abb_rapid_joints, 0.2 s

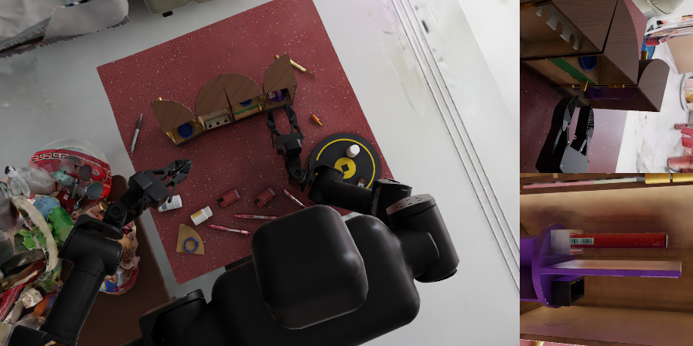R joints -10 -17 59 -58 -27 -36 -48, 466 -159 54, 98 -14 -14, -14 -99 1, 41. L joints 4 81 -24 -122 48 4 -27, 369 160 256, 32 -82 -47, -93 -37 0, 0. Camera 138 42 1349, 12 -5 -99, -38 -92 0
T_ROB_R: MoveAbsJ [-10.5,-17.0,58.9,-57.9,-27.4,-36.2,-47.9], vmax, fine, tool0;
T_ROB_R: g_MoveTo 41.4;
T_ROB_L: MoveAbsJ [4.0,80.6,-24.3,-122.1,48.3,3.5,-27.1], vmax, fine, tool0;
T_ROB_L: g_MoveTo 0.0;

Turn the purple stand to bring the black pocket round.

T_ROB_R: MoveAbsJ [-11.0,-12.3,56.8,-54.1,-25.9,-36.6,-55.2], vmax, fine, tool0;
T_ROB_R: g_MoveTo 44.3;
